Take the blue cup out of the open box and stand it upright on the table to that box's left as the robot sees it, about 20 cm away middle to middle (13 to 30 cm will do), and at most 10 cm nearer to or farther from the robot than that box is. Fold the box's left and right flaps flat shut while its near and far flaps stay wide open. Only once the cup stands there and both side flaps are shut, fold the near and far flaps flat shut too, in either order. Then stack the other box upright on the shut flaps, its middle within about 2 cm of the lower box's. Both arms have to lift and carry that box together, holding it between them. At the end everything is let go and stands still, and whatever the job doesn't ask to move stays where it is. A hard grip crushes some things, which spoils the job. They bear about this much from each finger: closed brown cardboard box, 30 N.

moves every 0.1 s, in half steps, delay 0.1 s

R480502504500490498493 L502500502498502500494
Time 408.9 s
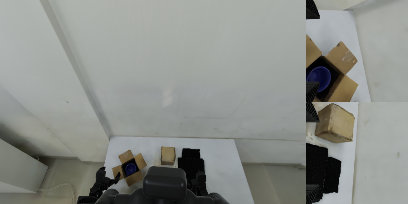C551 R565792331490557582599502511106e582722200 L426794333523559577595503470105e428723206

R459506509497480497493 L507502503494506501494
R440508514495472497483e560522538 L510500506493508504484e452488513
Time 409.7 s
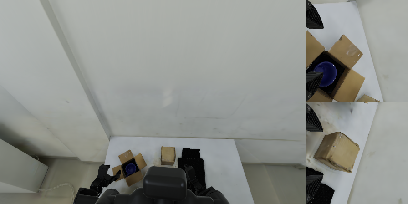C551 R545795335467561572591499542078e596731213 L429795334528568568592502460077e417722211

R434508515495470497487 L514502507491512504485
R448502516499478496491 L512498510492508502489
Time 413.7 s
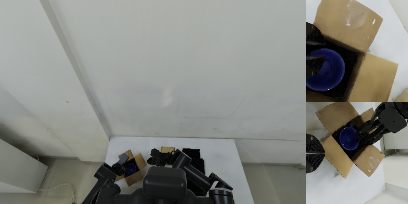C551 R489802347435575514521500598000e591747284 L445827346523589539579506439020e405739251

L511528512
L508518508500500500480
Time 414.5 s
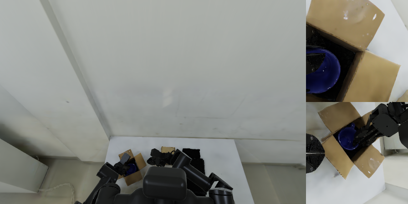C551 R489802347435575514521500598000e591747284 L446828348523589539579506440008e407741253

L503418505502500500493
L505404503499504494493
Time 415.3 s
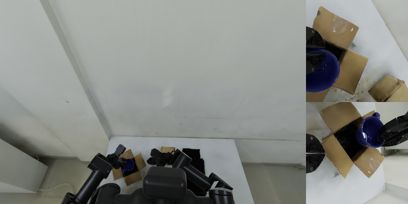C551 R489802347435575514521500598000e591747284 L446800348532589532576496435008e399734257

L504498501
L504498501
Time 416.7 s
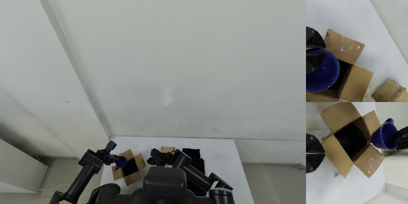C551 R489802347435575514521500598000e591747284 L431800353538588527573489433008e391725260

L427502523497502497493
L427504521497502497493
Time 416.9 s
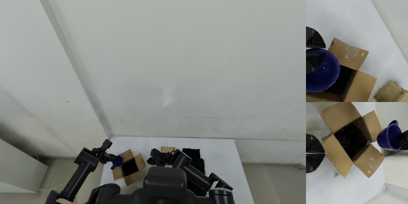C551 R489802347435575514521500598000e591747284 L424800354541588525572486432008e389722262

L427510521495502495493
L427512521495502495493
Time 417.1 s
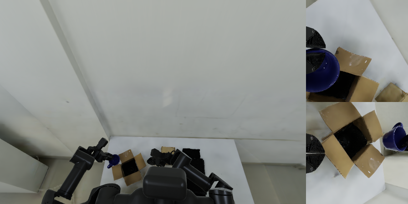C551 R489802347435575514521500598000e591747284 L417800357543587523571483431008e387720264

L436530516
L445548512498500500493
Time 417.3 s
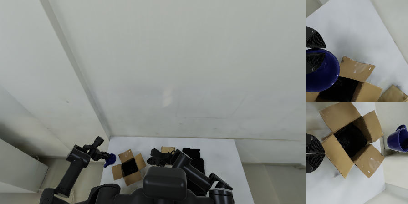C551 R489802347435575514521500598000e591747284 L410802359545587521570481431008e387719267

L456554506
L468560505
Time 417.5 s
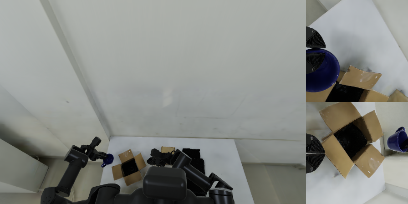C551 R489802347435575514521500598000e591747284 L405807360545587521569481430008e387720269

L478568503
L487572497
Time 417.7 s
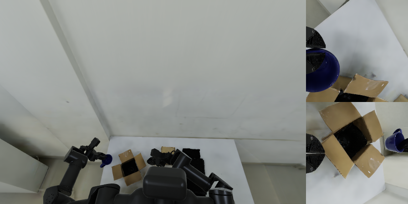C551 R489802347435575514521500598000e591747284 L402813360544587521569481431008e389723271

R496522509499496506500 L489572498
R492542520500494510500 L490572500
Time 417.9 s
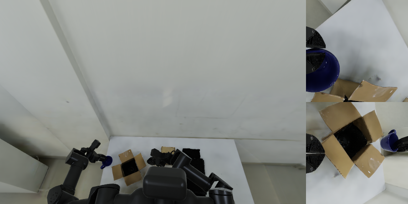C551 R488803347434574514520500598000e591747284 L400820360545587521569481431008e392726273

R502538516 L494546499
R498542519501496506500 L498530498
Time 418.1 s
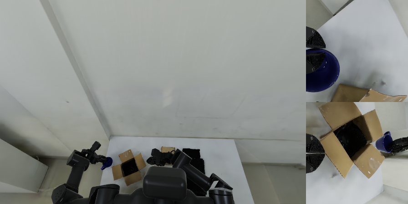C551 R488807349432572513519500598000e591747284 L400827360545587520569481431008e395729276

R490552527503492512500 L498526502
R499554523500494508500 L502524498
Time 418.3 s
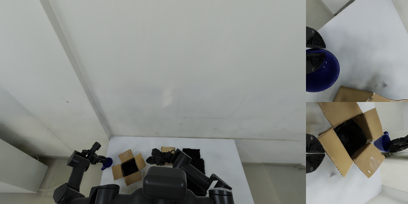C551 R486811351429569512516500599000e590747285 L399829360545587521570481431008e396730277

R490552521499496506500 L500522498
R479556525502494510500 L498522500
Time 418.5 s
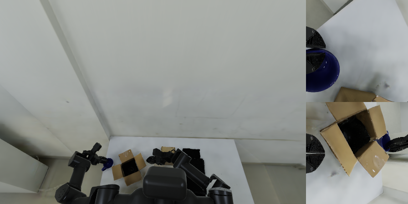C551 R486816353427567511514500599000e587748286 L400832360545587521570481431008e397731278

R487540515501496506500 L500516500
R482512504 L502506500
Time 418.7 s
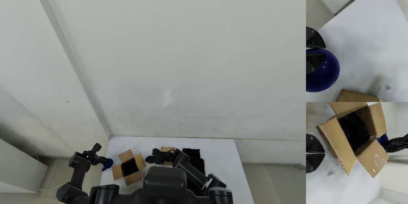C551 R484821355424564509512500599000e584748288 L399834360545587521570481431008e398732279

R459486501
R454460494 L500502498500502498516
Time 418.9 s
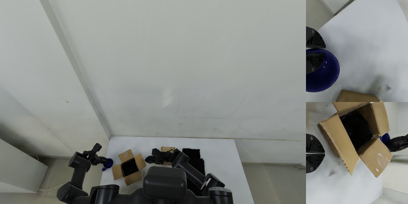C551 R482822356424565509512500599000e582748289 L399834360545587521570481431008e399732280

R465444489 L500504498500502498516
R462442484 L491482496500500500513
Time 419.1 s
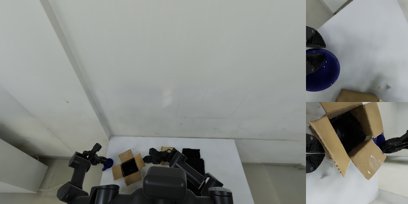C551 R477818355424565509512500599000e580749289 L399834360546587520569480430013e399732280

R456450479e497498507 L488458490498500500505
R444466472e488498509 L478440482500500500500
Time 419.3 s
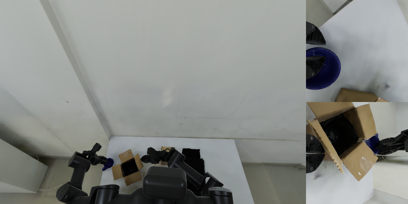C551 R474813353424565510512500599000e580749289 L399831360545587520569480431021e397731278

R442478470 L479438472502502500500
R460488478 L484464475
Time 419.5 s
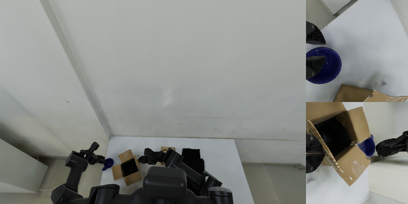C551 R468810351424565510512500599000e579749290 L397824358546587521569480431022e394728275

R463502482 L508492461511508495494
R456514479 L530506444520514487494
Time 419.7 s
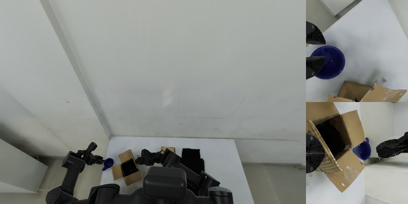C551 R464809349424564510512499599000e576749290 L396821357546586523568482429021e391725270

R462512476 L520512442512510491495
R473522481e485498507 L521512446513510493492
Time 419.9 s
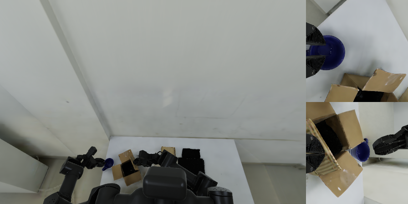C551 R460810347424564510512499599000e573750290 L399822351550582526564484425018e390725264

R475534487e484498510 L532508444520514489493
R477532487 L526514441514510491495
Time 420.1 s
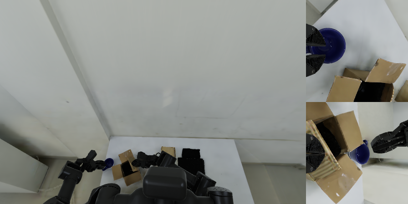C551 R457813346424564510512500599000e572750290 L402822347554579529560488421014e391725260

R483526489 L523514439514508491495
R490528494 L530510440520512489500
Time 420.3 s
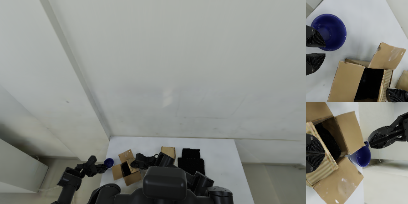C551 R455816344424564509512500599000e570750291 L406823341558575531556491418010e392726255

R492524494 L524514441514510491500
R495512495e501494512 L527516445513510493493
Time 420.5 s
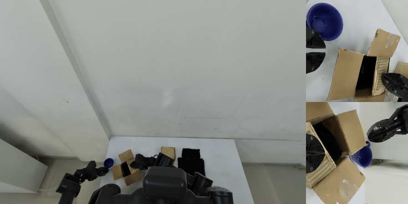C551 R454818344424564509512499599000e568750291 L409823336562570534552495415006e393727251

R498502498e508492517 L535516447519512492494
R503500503 L547528471511506493500
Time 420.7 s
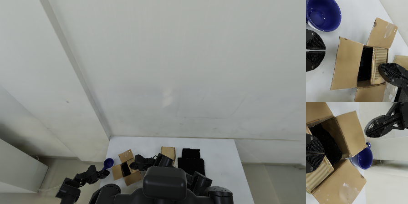C551 R453819343424564509512500599000e568749291 L412824331565566536549499413001e395729249

L552534503
L539488520
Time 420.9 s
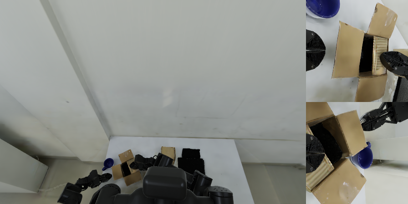C551 R453819343424564509512500599000e569749292 L417828329567565537548500412000e398731248

L523452511
L515438503
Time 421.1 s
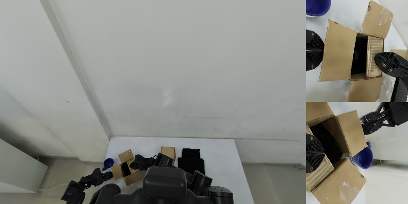C551 R453819343424564509512500599000e569749292 L421825331567564537548501412000e397730247

Re507492515 L518436500
Re508492517 L531442503
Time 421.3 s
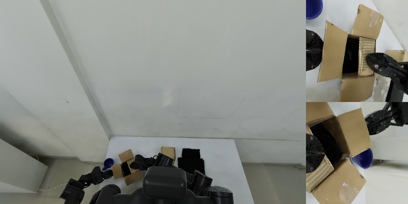C551 R453819343424564509512500599000e569749293 L423818332567564537548501412000e395726243

L541450507
R511482493 L554464512
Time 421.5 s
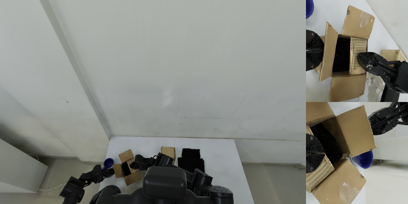C551 R454819344424564509512499599000e570748294 L426813333567564537548501412000e393722241

R524462486 L559478517
R532464468499508506500 L557494516
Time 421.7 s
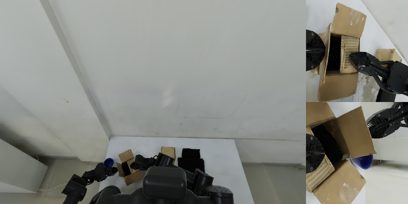C551 R455817343424565509511499599000e572748293 L432809335567564537548501412000e392721240

R531476448502514510500 L550508513
R530492434500512508500 L542512513
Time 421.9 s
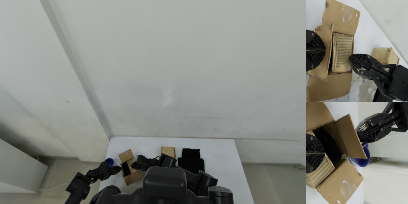C551 R459813340423563513516498599000e578749290 L437809337567565537548501412000e393722241

R528492432498512511500 L535520511
R531490436500514510500 L531528511
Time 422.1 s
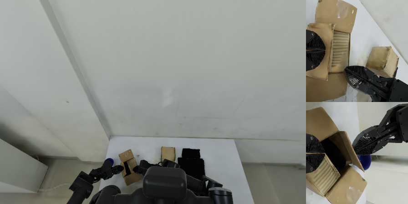C551 R462813334422560517520498598000e583750283 L441810338567564537548501412000e394724242

R530494432500514508500 L528532508
R527494430498514511500 L520530506
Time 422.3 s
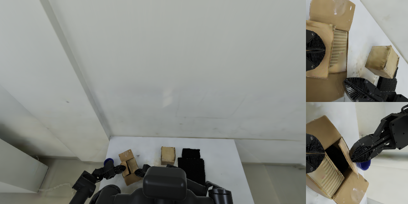C551 R465812328421558522525498597000e588751276 L445813339567564537547501412000e395726243

R529494430499514513500 L511530504
R530498434500512510500 L507528503
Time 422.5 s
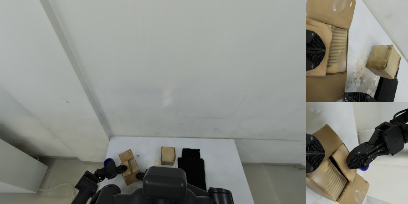C551 R468811322420554526530498595000e592750269 L446816340567564537548501412000e397729244

R524524443499510506500 L504516501
R518550451497508505500 L502506500
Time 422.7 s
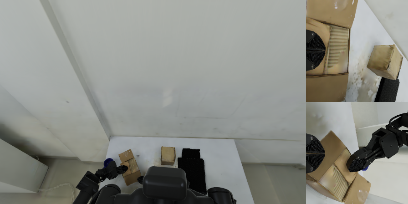C551 R471811317420551531535498594000e596749263 L447818340567564537548501412000e398730245

R511546465497504503500 L498504498
R506544482 L498504498
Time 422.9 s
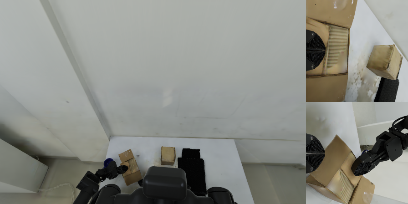C551 R473816313420550532537499593000e596749260 L447818340567564537548501412000e398730245

R501542496 L498504498
R501544496 L498504498
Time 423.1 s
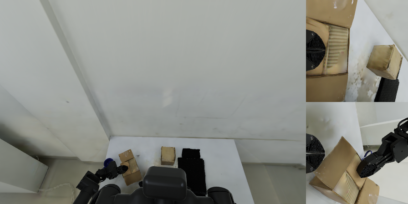C551 R473820312420550533537499593000e595750259 L447818340567564537548501412000e398730245

R500536498 L500504498
R498522500
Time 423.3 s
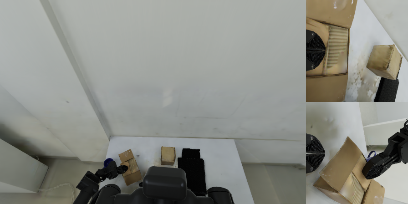C551 R473824311420550532537499593000e594750259 L447818340567564537547501412000e398730245

R498518500
R498516500
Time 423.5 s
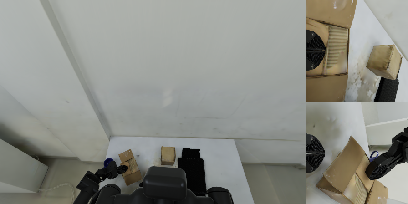C551 R473827311420550532537499593000e593751259 L447818340567564537547501412000e398730245

R500516500
R500512500
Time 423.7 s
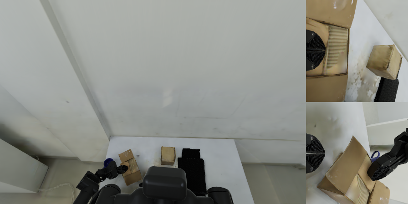C551 R473828311420550532537499593000e592751260 L447818340567564537547501412000e398730245

R498512500
R498512500
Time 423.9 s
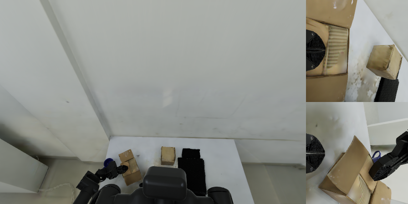C551 R473830311420550532537499593000e591751260 L447818340567564537547501412000e398730245

R498512500
R500506502
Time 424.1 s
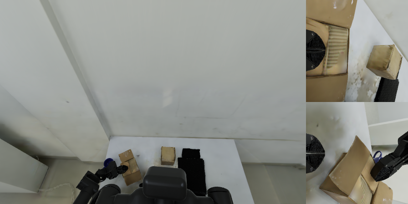C551 R473831311420550532537499593000e590752260 L447818340567564537547501412000e398730245

hold
hold
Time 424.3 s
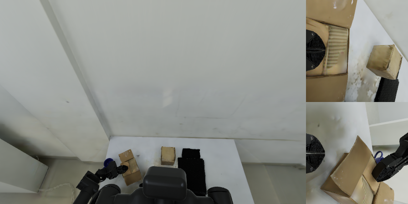C551 R473832311420550532537499593000e590752260 L447818340567564537547501412000e398730245

hold
R479506509
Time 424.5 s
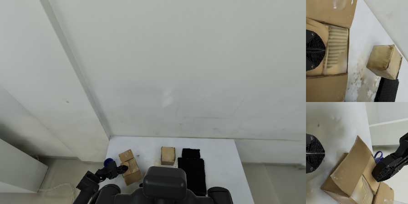C551 R473831311420550532537499593000e590752260 L447818340567564537547501412000e398730245

R461514517
R444516523
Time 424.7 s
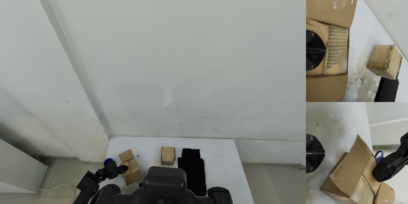C551 R471833312420550532537499593000e587753261 L447818340567564537547501412000e398730245

R442518525
R462486513
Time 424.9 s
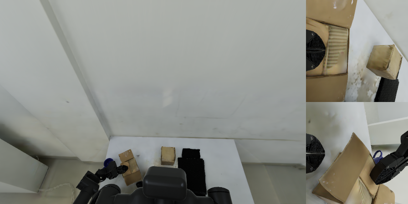C551 R465834315420550532537500593000e582754263 L447818340567564537547501412000e398730245

R484452502
R497434497
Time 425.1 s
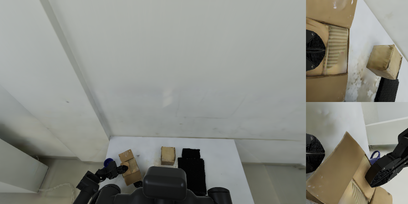C551 R462832316420550532537499593000e580754264 L447818340567564537547501412000e398730245

R499428496
R495430505
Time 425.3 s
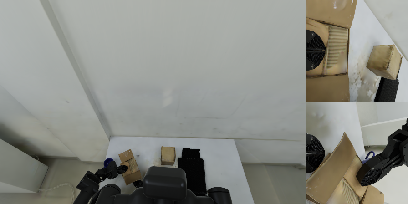C551 R462825315420550532537499593000e583754263 L447818340567564537547501412000e398730245

R492430518
R487436534
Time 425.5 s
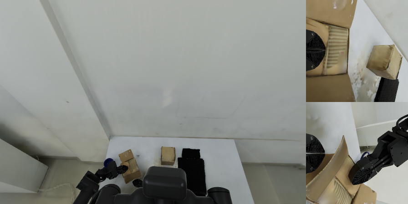C551 R461819315420551532537500593000e585753263 L447818340567564537547501412000e398730245

R486444546
R480458556 L482482500
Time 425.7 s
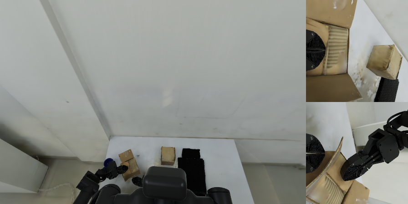C551 R460813319420551532537500593000e585753265 L447818340567564537547501412000e398730245

R475468563 L465462500
R478486558 L452464523
